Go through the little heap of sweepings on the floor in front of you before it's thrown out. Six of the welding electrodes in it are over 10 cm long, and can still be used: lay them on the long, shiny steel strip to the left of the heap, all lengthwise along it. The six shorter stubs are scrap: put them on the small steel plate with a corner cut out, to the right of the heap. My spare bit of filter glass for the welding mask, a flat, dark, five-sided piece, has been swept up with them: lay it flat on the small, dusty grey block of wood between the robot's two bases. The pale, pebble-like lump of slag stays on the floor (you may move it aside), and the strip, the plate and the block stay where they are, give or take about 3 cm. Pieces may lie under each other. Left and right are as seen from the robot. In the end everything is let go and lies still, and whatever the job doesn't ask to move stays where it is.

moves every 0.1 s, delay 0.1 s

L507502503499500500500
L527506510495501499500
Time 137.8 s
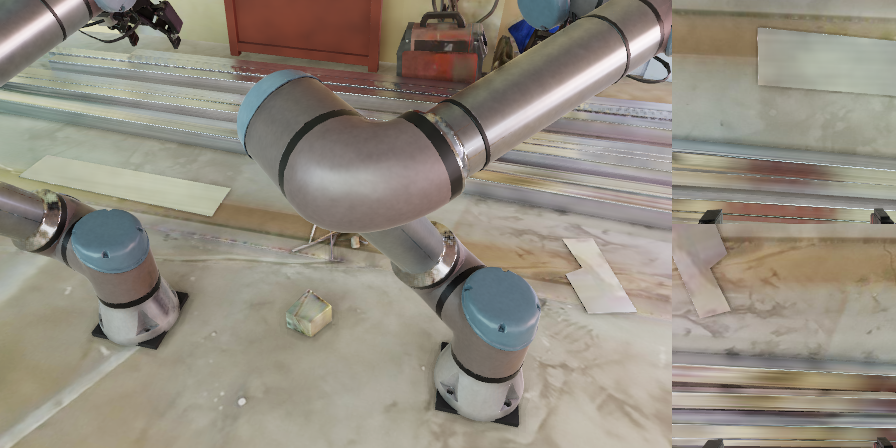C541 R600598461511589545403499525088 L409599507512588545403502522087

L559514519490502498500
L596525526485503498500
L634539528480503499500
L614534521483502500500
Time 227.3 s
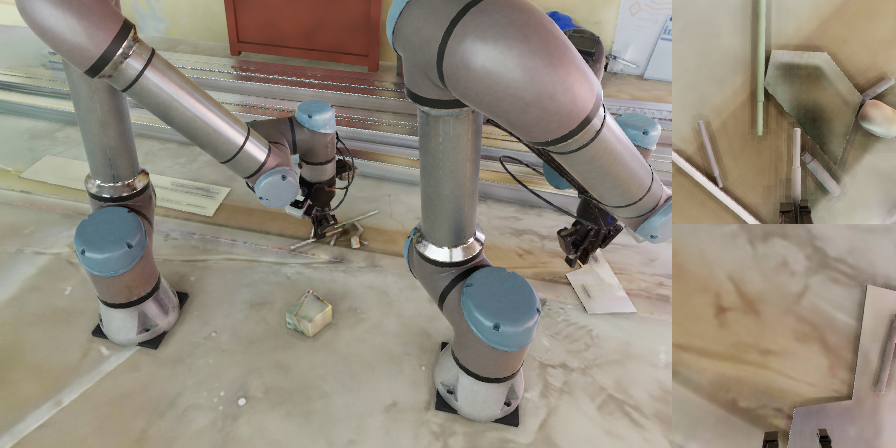C541 R624686437500600500596501528025 L490695468499600500549500413004

R495491509500494500500 L501486500
R497494505500497499500 L501491500
R499496503 L501495500
R500497501 L501497501
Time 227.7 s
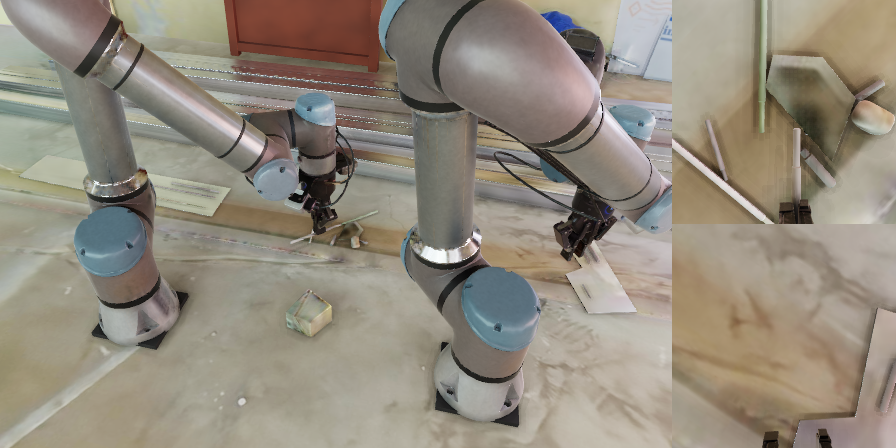C541 R623684439500600500595501532025 L490692467499600500549500413004

R501498501 L501498500
R501498500
hold
hold
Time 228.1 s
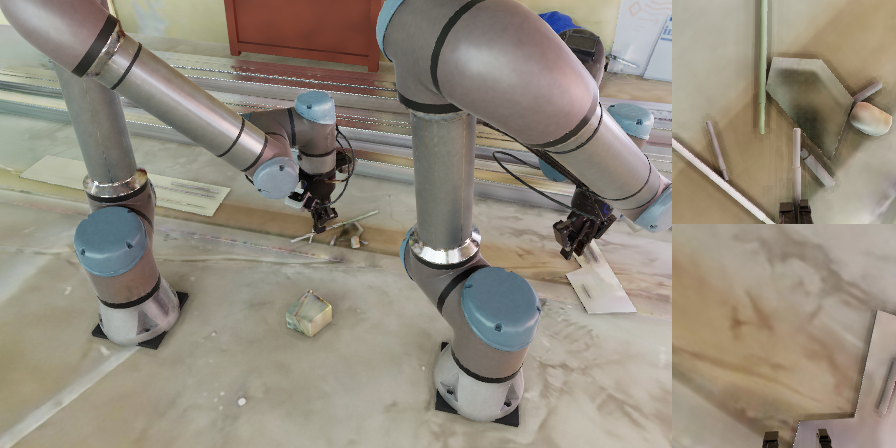C541 R623684439500600500595500533025 L490691468500600500549500413004

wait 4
L499501503500498500496
L494501509500493500496
L485501518500485500496
L475501530500475500496
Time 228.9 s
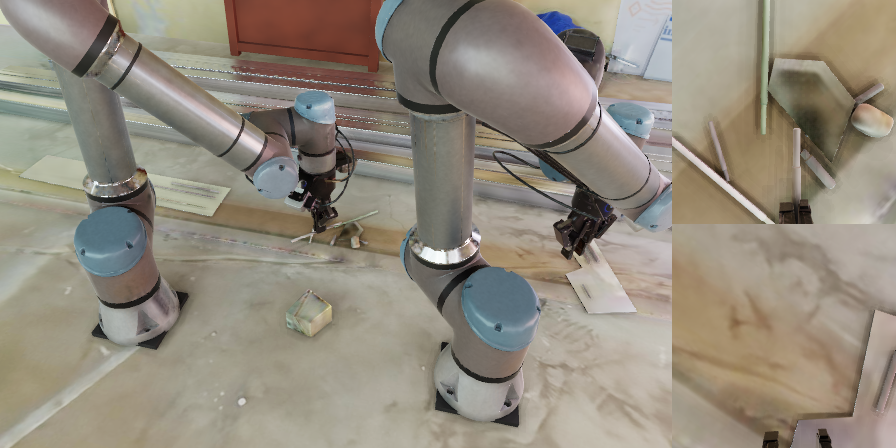C541 R623683439500600500595500532025 L490691469500600500552500414004

L463502541500465500496
L451501550500455500496
L439502557500447500496
L428502561500440500496
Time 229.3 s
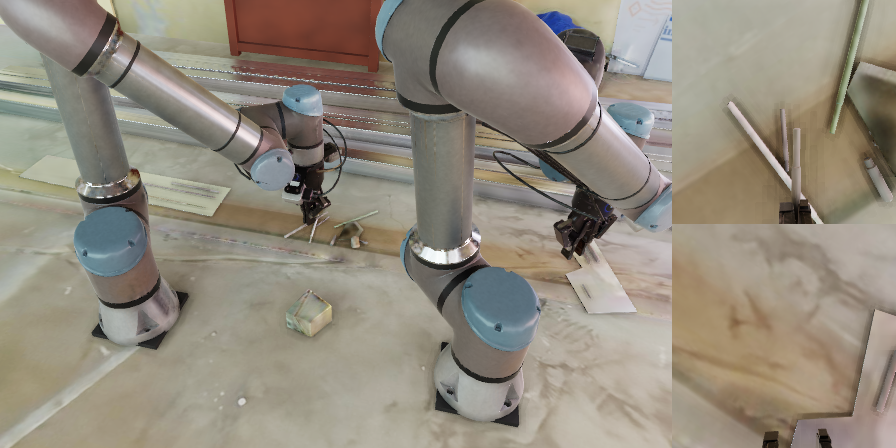C541 R623683439500600500595500532025 L481692479500600499575500434004

L417502563500434500496
L408502561500429500496
L400502558500425500496
L394502552500423500496
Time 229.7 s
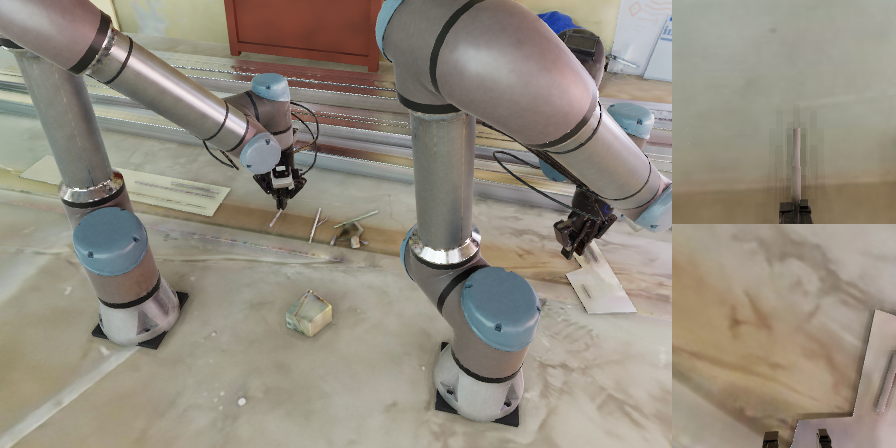C541 R623684439500600500595500532025 L461693494500600499599500484004

L391503544500423501496
L390503536500424501496
L392503527500426501496
L397502519500430500496
